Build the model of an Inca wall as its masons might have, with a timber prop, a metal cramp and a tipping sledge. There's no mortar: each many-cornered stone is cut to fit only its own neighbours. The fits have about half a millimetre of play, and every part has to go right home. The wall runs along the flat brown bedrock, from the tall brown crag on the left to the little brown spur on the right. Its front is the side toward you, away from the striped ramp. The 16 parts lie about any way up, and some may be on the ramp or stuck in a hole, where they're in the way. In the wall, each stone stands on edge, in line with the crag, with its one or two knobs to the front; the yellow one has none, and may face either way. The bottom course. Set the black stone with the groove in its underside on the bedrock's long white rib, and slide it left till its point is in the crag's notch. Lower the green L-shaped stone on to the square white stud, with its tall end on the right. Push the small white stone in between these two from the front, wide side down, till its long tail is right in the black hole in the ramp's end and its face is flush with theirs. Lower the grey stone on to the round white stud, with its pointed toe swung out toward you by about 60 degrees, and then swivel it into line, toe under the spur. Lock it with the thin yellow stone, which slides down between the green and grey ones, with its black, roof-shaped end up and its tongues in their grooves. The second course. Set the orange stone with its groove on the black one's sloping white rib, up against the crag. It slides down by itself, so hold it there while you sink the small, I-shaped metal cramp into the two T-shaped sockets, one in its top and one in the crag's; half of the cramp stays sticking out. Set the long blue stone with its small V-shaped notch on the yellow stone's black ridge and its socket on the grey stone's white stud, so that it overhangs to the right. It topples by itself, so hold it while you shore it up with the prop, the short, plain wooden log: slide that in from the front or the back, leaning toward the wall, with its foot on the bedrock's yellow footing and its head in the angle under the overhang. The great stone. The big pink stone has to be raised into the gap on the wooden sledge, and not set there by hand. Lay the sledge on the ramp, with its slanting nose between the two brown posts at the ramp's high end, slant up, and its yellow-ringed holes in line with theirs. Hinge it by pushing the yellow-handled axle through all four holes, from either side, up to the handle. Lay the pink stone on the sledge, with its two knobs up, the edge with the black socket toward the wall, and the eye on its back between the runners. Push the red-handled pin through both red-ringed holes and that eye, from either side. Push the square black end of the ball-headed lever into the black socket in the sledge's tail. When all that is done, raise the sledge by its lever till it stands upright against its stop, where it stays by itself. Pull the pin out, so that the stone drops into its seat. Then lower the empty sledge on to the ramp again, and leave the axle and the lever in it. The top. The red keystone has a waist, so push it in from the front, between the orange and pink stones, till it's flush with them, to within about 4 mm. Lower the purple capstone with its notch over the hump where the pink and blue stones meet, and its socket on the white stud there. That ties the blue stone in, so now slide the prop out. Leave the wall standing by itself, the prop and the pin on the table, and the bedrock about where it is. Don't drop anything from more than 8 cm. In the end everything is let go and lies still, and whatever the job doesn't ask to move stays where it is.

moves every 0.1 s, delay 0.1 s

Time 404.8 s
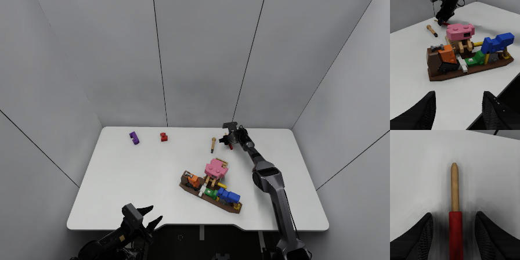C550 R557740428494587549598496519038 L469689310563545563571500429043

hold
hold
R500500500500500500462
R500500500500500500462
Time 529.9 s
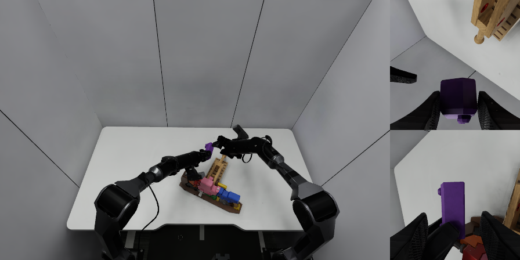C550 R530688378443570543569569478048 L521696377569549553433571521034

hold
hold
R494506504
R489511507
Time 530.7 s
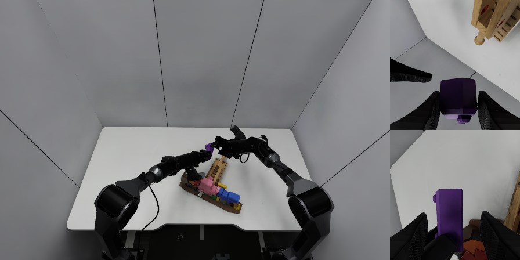C550 R528692381444571542569568477048 L521696377569549553433571522034

R490504506
R491503505
R492502504
R491502504
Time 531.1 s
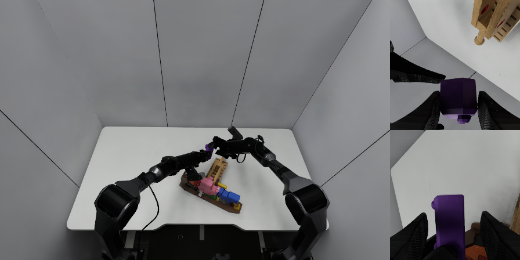C550 R525695382443570542568569477048 L521696377569549553433571522034

R491503505
R491503505
R493502504
R494500503
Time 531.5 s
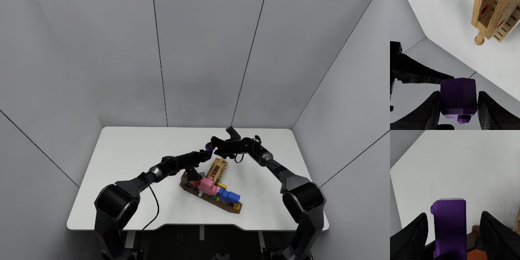C550 R524696383443570542568569477048 L521696377569549553433571522034

R495498502
R496498501
R497498501
R497498500
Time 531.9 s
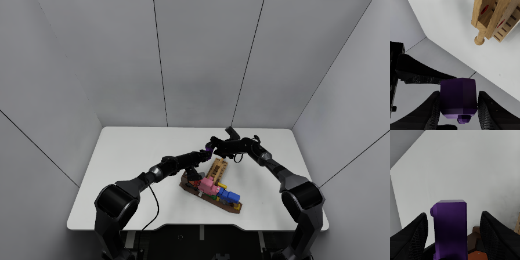C550 R523697384443570542568569477048 L521696377569549553433571522034

R497498500
R498499500
hold
hold
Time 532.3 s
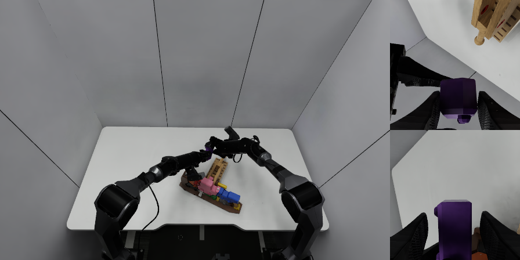C550 R522696384442570543568570478048 L521696377569549553433571522034

hold
R500500500500500500460
R500500500500500500460
R500500500500500499467
R500500500500500500471
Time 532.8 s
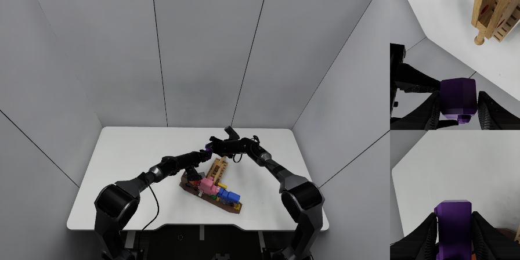C550 R522696384442570543568570478030 L521696377569549553433571522034

R500500500500500500471
R500500500500500500471
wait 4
L500500500500500500524
L500500500500500500524
L500500500500500500519
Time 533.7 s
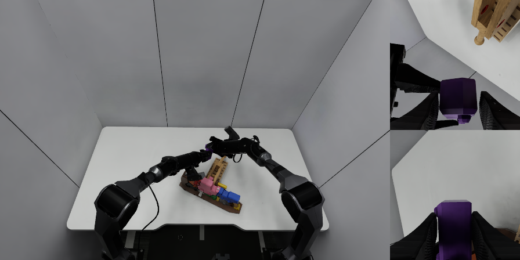C550 R522696384442570543568570478030 L521696377569549553433571522037

hold
hold
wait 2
L490494492
L480487485
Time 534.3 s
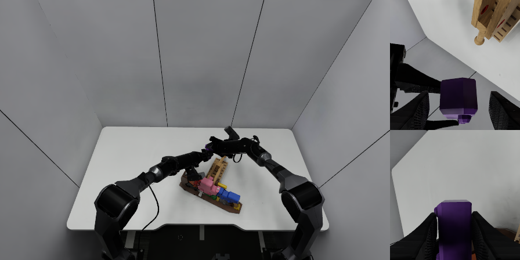C550 R522696384442570543568570479030 L521696377569549553433571522056

R499490495501496498490 L470476483498494496500
R498480491502493495490 L465469485497488492500
R496482483503488491490 L466468490496483488500
R496486477504484489490 L467471495495480487500
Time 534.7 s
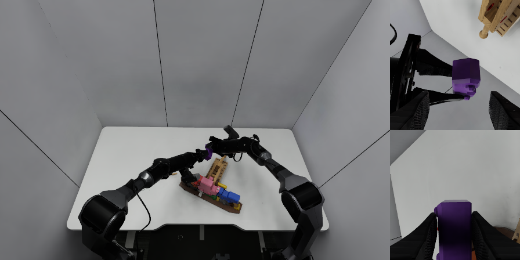C550 R522695383443571541572567483030 L513687371569545556437575518056

R497493474505482488490 L466475497493479486500
R499497473506481487490 L465478497492479485500
R500500473507480487490 L465481494491479485500
R501503472506480486490 L465483492491479485500
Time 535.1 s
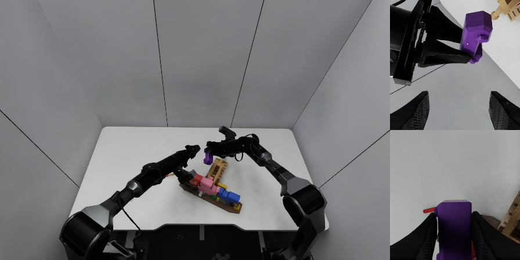C550 R521693376446577535582557501030 L504676370564538567448585502056

R502507472505480486490 L465486490490480484500
R503508472505480486490 L465489489490481484500
R505508472505479487490 L470489485490484482500
R505507473505479487490 L474488482491486480500
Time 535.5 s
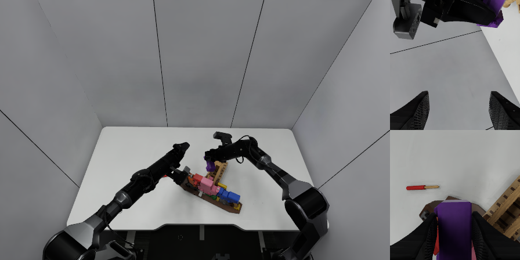C550 R521695369451582528587544523030 L494669366555533576466593485056

R506507473505479487490 L470499486490485486500
R507507473505479487490 L464511492488482493500
R508508473504479487490 L470513493489485494500
R508508474504479488490 L479508490491490492500
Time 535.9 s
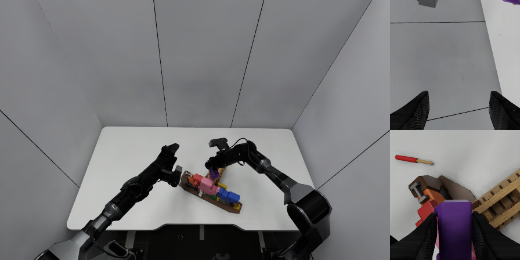C550 R522697361457587522584530546030 L485666362547532582483595472056

R509507474504479488490 L482503484491491487500
R510507475504479488490 L479502480490490483500
R512506475503479488490 L476506477488489482500
R513506475503479488490 L476510475487488483500
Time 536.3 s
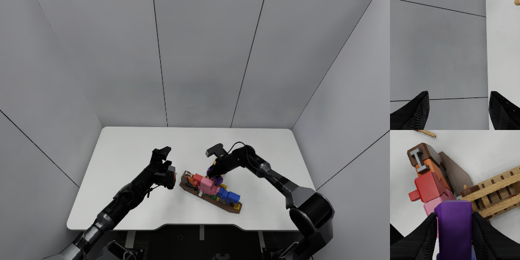C550 R524700355463591518575519563030 L479666358544532584499594465056

R513507476503478488490 L477514474486489483500
R513507476503478488490 L477516473485489482500
R513511478502480488490 L480518472485490481500
R512515480502482489490 L483520472484490481500
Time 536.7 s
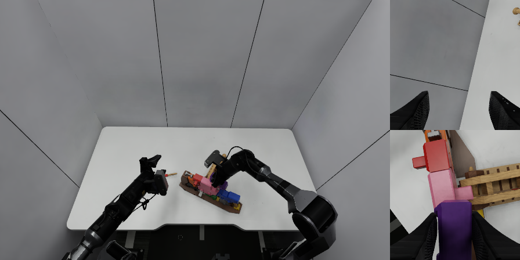C550 R528702348471595514557506582030 L471668349541535584525585453056

R509521487501488493490 L485522471484491482500
R505525492500494496490 L487523471484492481500
R502518497 L490524469483493481500
R500510499 L493525468483495480500
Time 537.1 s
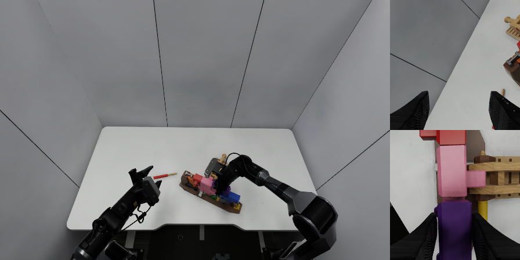C550 R530708344477597511547501588030 L466672339540539583547569445056

R501505499 L496525468483496480500
R502504498 L498525468483497480500
R502504498 L501526468482498481500
R502504498 L502527467482498481500
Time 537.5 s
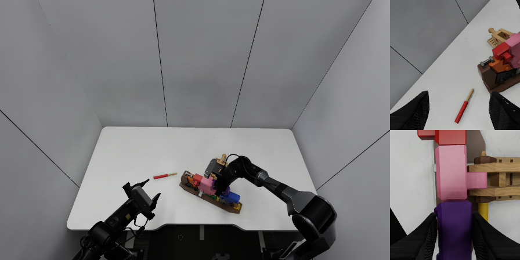C550 R530709344477597512547501588030 L465678328547542578563546438056

R501503498 L504525469483499482500
R501502499 L505523472485500484500
L505519477487501487500
L504514485491501492500
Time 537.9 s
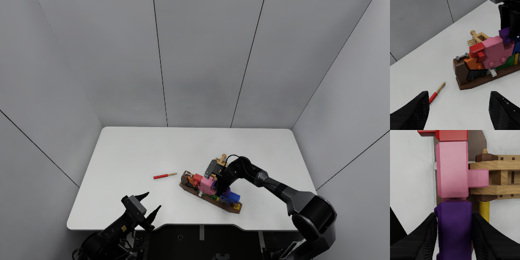C550 R530710344477597511547501589030 L466684319554543572571523433056

L504513487492501494500
L503512489493501495500
L503512488493501496500
L503512489494501496500
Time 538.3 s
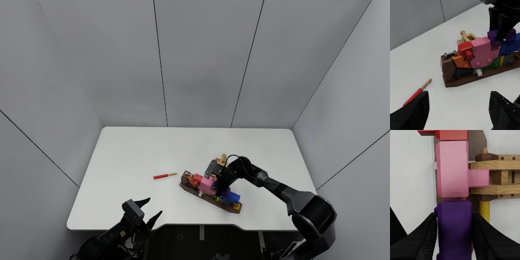C550 R530710344477597511547501589030 L468686315558543569571513431056

L504511490494501496500
L503511491495501496500
L503511491495501497500
L502510492496501498500
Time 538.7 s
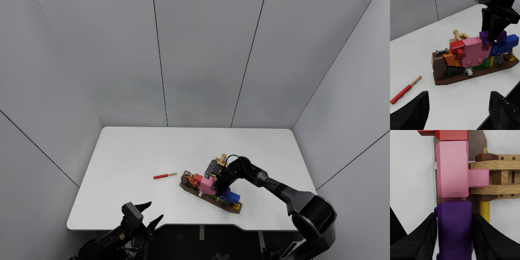C550 R530710344477597511547501589030 L469687312562543566571505430056

L502509494496501499500
L501508497
L500507499
L500507499
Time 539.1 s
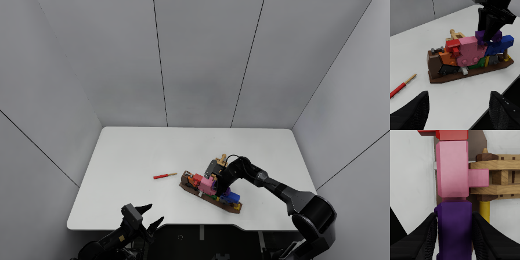C550 R530710344477597511546501589030 L470688311564543564571501429056

L499507499
L499506499
L499504499
L500502500
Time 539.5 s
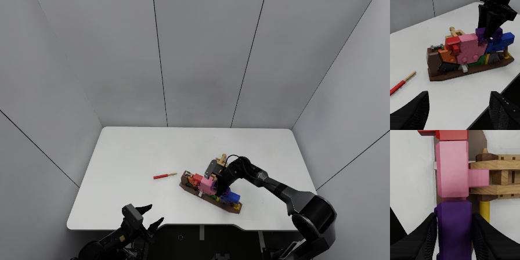C550 R530710344477597511546501589030 L469689310563544564571501429056

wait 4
R499501500
hold
R499502500
R499502500
R499503500
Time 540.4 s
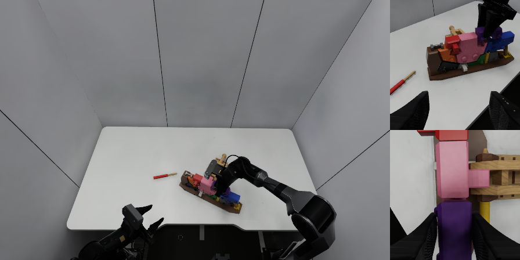C550 R530710344477597511546501589030 L469690310563545563571501429056

R500503500
R500503500
R499502500
R499502500
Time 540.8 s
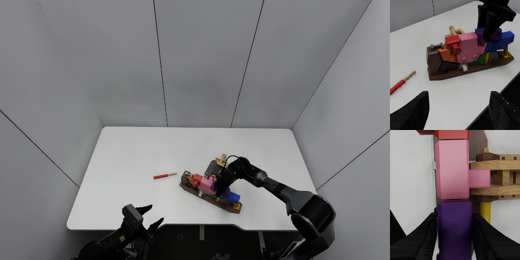C550 R530711344477597511547501589030 L469690310563545563571501429056

R499502500
R500502500
R500502500
R500502500
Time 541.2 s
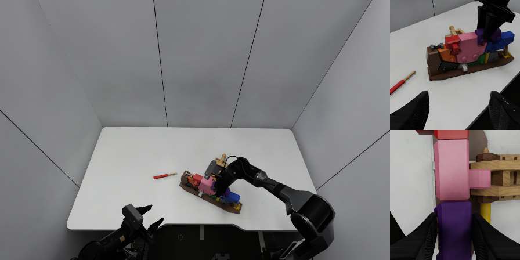C550 R530712344477597511547501589030 L469690310563545563571501429056

R499502500
R499502500
R500505500
R500507499
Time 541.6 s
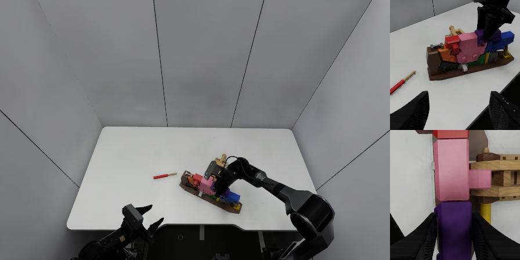C550 R530712344478597511546501589030 L469690310563545563571501429056

R500506499
R499503500
R500502500
R500502500
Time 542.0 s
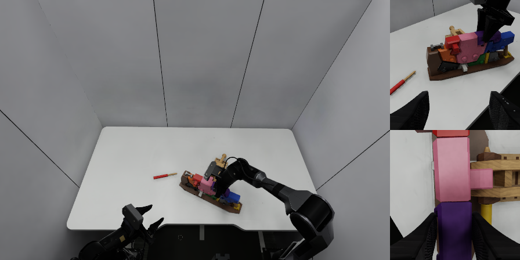C550 R530713344477597511546500589030 L469690310563545563571501429056

R500502500
R500502500
R500502500
R500502500
R500502500
R500502500
R500502500
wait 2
R500502499500499500523
R500502500500499500523
R500501499500500500519
R500496499
R499494500
